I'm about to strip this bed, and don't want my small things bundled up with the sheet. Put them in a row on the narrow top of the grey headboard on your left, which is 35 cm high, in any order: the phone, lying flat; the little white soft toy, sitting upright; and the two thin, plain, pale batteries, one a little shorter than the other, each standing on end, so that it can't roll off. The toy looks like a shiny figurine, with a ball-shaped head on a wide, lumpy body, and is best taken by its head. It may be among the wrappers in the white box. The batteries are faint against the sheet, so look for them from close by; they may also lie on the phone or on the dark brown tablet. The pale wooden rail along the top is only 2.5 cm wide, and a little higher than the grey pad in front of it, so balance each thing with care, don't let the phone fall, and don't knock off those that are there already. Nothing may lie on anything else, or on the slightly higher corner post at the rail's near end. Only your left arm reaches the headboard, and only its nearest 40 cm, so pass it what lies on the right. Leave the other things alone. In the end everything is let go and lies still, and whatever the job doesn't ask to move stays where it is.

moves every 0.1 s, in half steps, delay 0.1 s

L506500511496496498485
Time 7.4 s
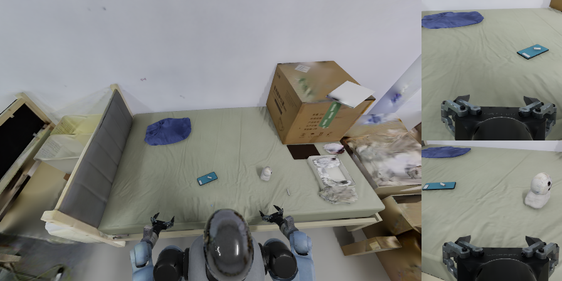C550 R579796343472560575594502534104e579751198 L419795337518559579598499479102e433756194

L511500523494494495486
L529494551489490490476e359466523
L538494571483484485484e252406550
L562510584467482480476e199400633
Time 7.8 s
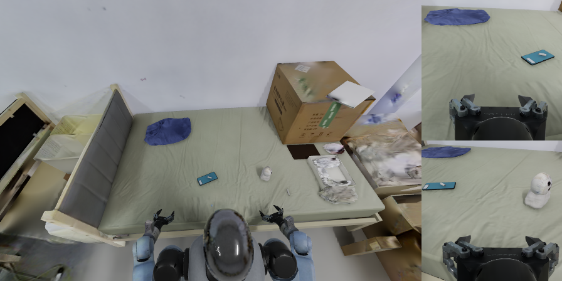C550 R579796343472560575594502534104e579751198 L421792347515560579599492487078e419754201

L576520602456474475483e228444719
L587522622447468471476e284500797
L589526636437464469484e347534846
L587524644430460470483e414550873
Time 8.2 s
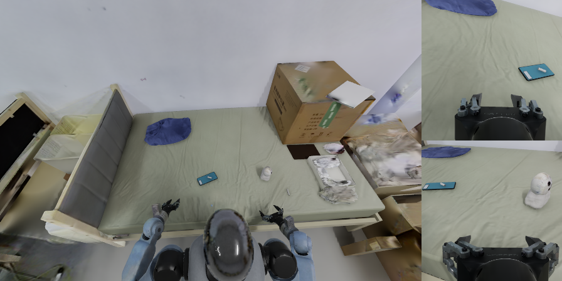C550 R579796343472560575594502534104e579751198 L434792365518568571596471504051e389752228

L586520652426460470490e477550876
L591510646424460469495e527536859
L602498645426458465500e563518838
L614486630428458464500e565472802
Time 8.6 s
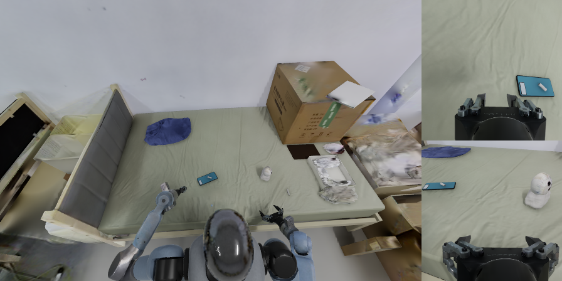C550 R579796343472560575594502534104e579751198 L445797386520585549583459538042e387758272

L617478614434458462500e556432753
L599478590442458464500e546420689
L573488571454460472500
L565508550457464473500
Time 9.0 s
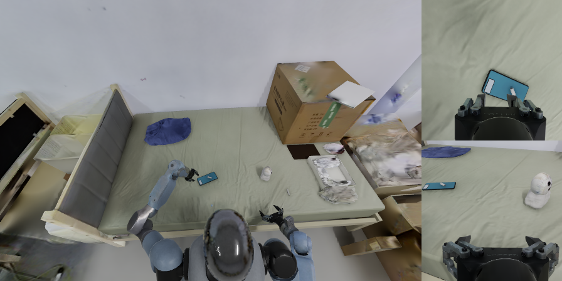C550 R579796343472560575594502534104e579751198 L467794403535592519555464575042e398752311

L569514546460466472500
L553528538468472479500
L546538530475478484500
L532544521483484490500
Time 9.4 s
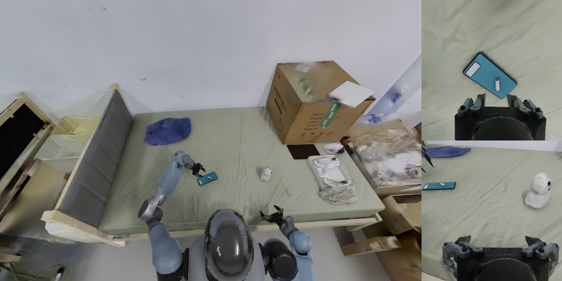C550 R579796343472560575594502534104e579751198 L480799410547588506534476591042e409750322

L523542517490490493500e547526509
L511534510495496496500e538528500
L510530498
L501518498
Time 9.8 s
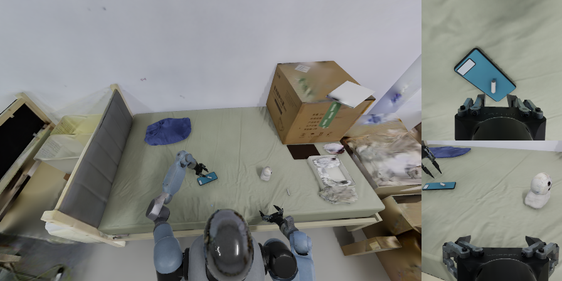C550 R579796343472560575594502534104e579751198 L483806413550587504530479593042e416753324

L500506500
hold
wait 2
L505518503500498500500
L510534502500496500500
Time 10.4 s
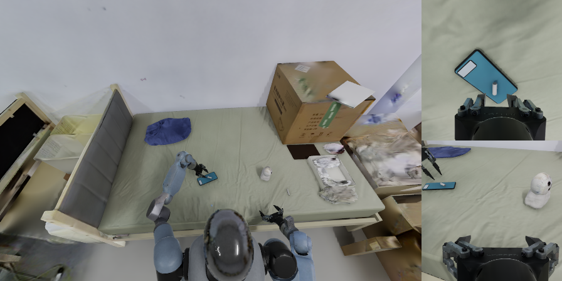C550 R579796343472560575594502534104e579751198 L483807414550587505529478593042e417754323

L510536498499496502494
L505530498499498502494
L504518500500498500493e515514496
L503516499e514514493
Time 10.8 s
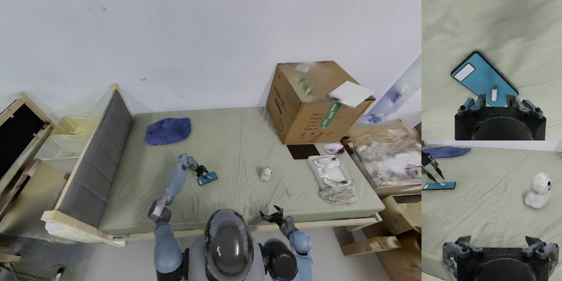C550 R579796343472560575594502534104e579751198 L484813414549587506527478594036e418756323

L504512495498500499494
L501510498
L501508498498500499495
L501508498
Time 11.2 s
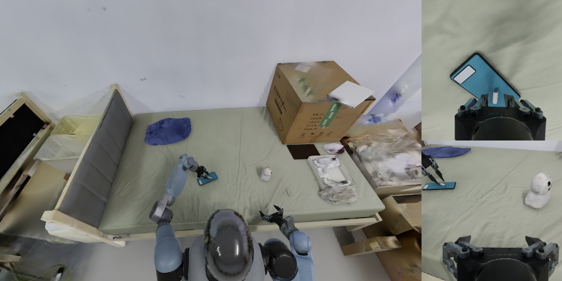C550 R579796343472560575594502534104e579751198 L484815414549587505527479594030e420758322

L501510498500500500495
L501510498
L501510498500500500494
L501512498
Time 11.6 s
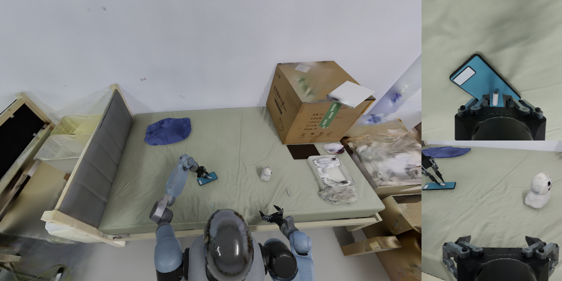C550 R579796343472560575594502534104e579751198 L484815414550587506527478594024e420758322

L500512496
L500512496
L500512496
L500512496
L498510495
L498510495
L498512495
L498512495
L498510495
L498510495
L498510495
L498510495
L498510495
L500508496
L500506496
L500506496497500501478
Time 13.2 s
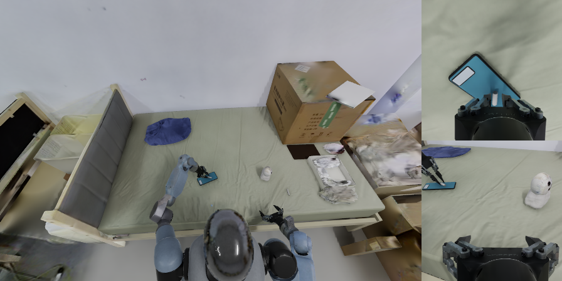C550 R579796343472560575594502534104e579751198 L485815414550587506527478594021e420758322

L500506496497500501478
L500504496500500500487
L500502496500500500491
L499502497500500500491
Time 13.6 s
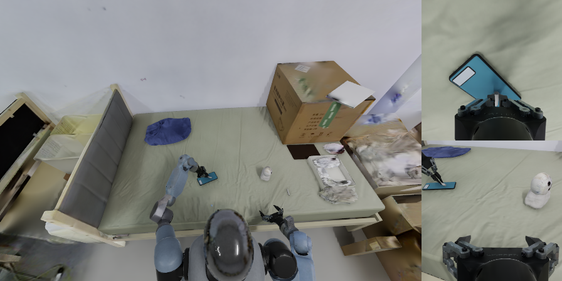C550 R579796343472560575594502534104e579751198 L485816414550587506527478594009e420758322

L499502497499500502491
hold
hold
hold
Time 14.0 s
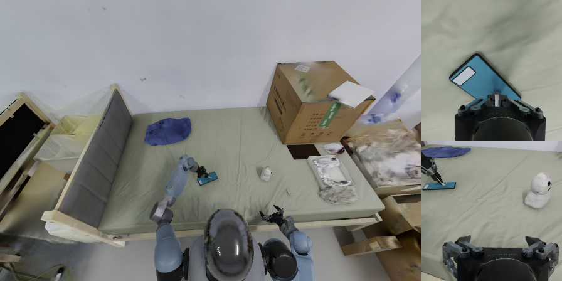C550 R579796343472560575594502534104e579751198 L485816414549587506527478594009e420758322

hold
L500496500
L500490500
L496470503
L495450506
L474426514506496501491
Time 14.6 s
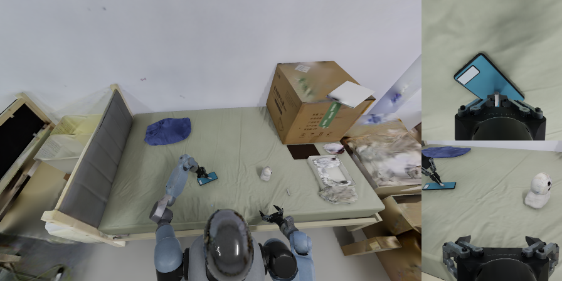C550 R579796343472560575594502534104e579751198 L484814412548588504528481594009e418757322

L454414518510494502491
L423414519514490504491
L402418521516490508491
L381426518516488512491
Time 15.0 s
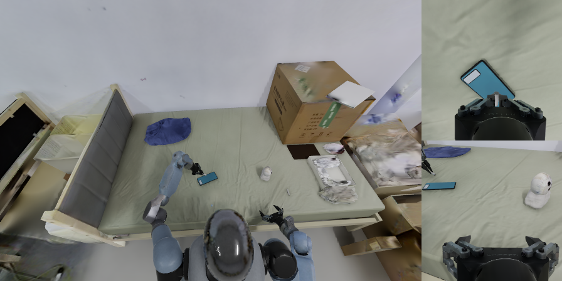C550 R579796343472560575594502534104e579751198 L468800414544589512523476595009e408752320

L377428518516488512491
L373428516517488515491
L374428514517490515491
L373426512516490518491
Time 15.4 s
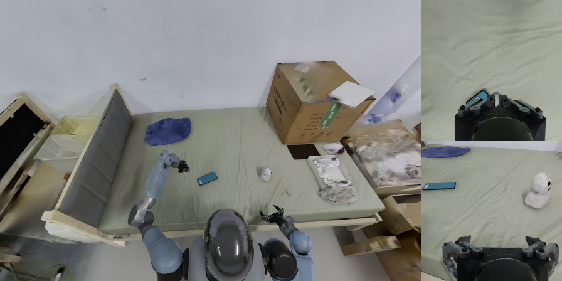C550 R579796343472560575594502534104e579751198 L442789416532592523518470594009e393744313

L372428509515490520491
L374426505516492523491
L375428503516492523491
L375426499515494525491
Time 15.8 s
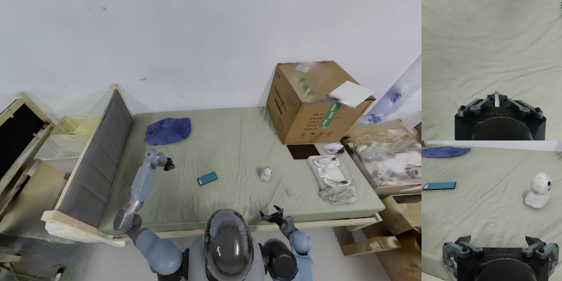C550 R579796343472560575594502534104e579751198 L414777416515593533516465592009e382734306

L376426495514494526491
L376426491513496528491
L378428487511498529491
L376426482510498531491
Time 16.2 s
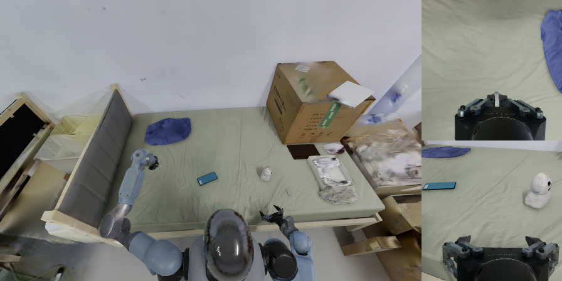C550 R579796343472560575594502534104e579751198 L387765413494592539521463591009e374725298

L380426479509498533491
L382426474509500533491
L386426471508502535491
L384426466505502536491
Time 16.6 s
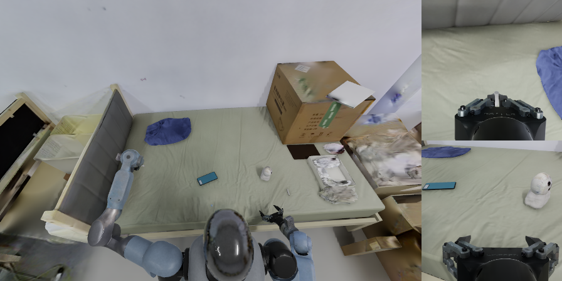C550 R579796343472560575594502534104e579751198 L361752406471586542529466590009e369718289

L390426462505504536491
L387426458505504536491e479460437
L389428455503506537491
L390428451500506538491
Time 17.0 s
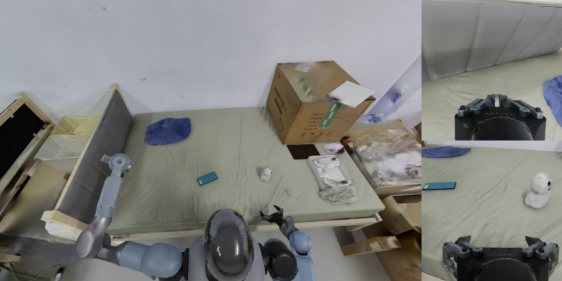C550 R579796343472560575594502534104e579751198 L336739396450575543539475589009e365711276

L394430448500508538491
L396430445499510539491
L395434440497508539491
L401444452496508533491
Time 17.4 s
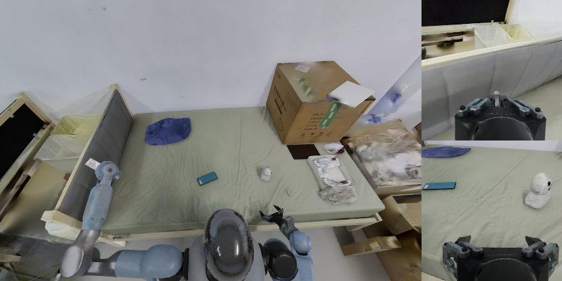C550 R579796343472560575594502534104e579751198 L313725384432558545549489587009e363705263

L403452461495508531491
L406468483496506522491
L410480500500504515491
L421496523502502505491
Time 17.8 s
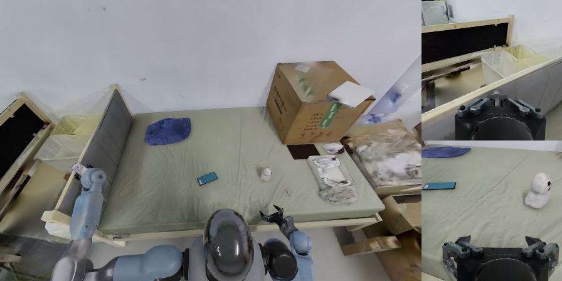C550 R579796343472560575594502534104e579751198 L293718380424546547553502585009e363703257

L430508536
L446510539
L456504528
L472498518
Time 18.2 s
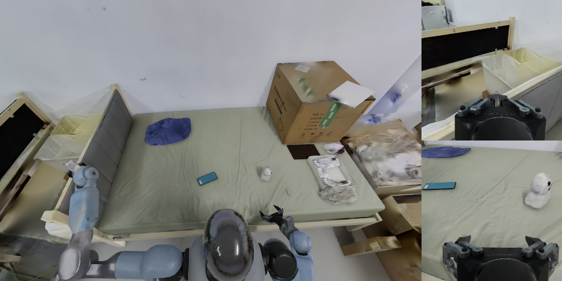C550 R579796343472560575594502534104e579751198 L281721385424546546553503585009e363706264

L486496516
L497492512
L502492510
L505490509
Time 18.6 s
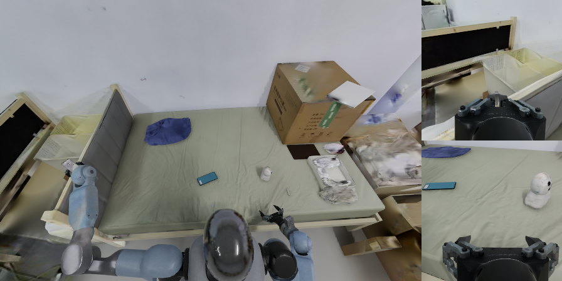C550 R579796343472560575594502534104e579751198 L278722386424546545552503585009e363707267

L506490507
L506490507
L506490507
L504492506
L503496504
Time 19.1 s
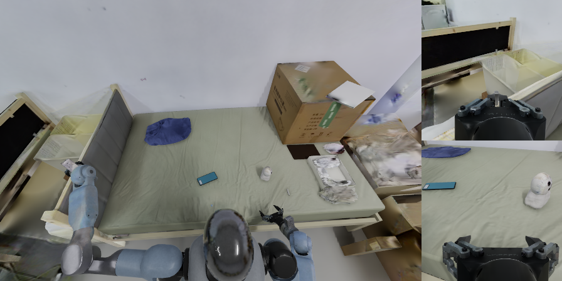C550 R579796343472560575594502534104e579751198 L279721387424546546553501585009e363707267

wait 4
L500504500
L499508502
L497516501
L496526498
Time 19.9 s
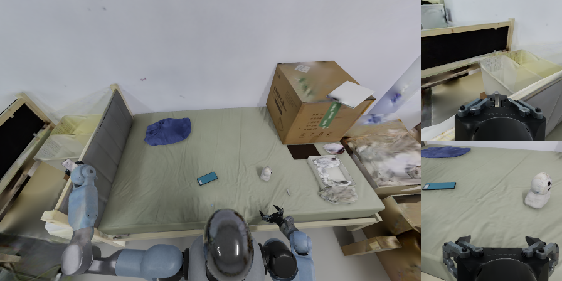C550 R579796343472560575594502534104e579751198 L279721388425546548554500584009e363707267

L496528498
L497524496
L497518496
L497514496
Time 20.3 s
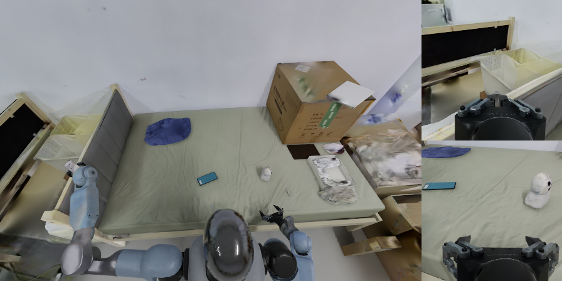C550 R579796343472560575594502534104e579751198 L279725388425546547553500585009e363707266

L499510497
L499510497
L499510497
L499510497
L499510497
L499510497
L499510497
L499508497
L499508497
L499508497
L499508497
L499508497
L499508497
L499508497
L501508498
L499504497
L499502497
L499502497497500501521
L501502498497500501521
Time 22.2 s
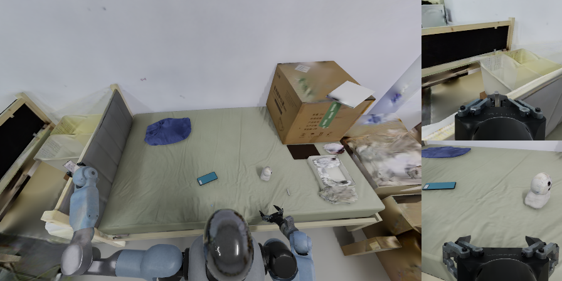C550 R579796343472560575594502534104e579751198 L279725388425546547554501584011e363707266

L501500498498500499517
L499492502502500501505
L497490501
L497490501
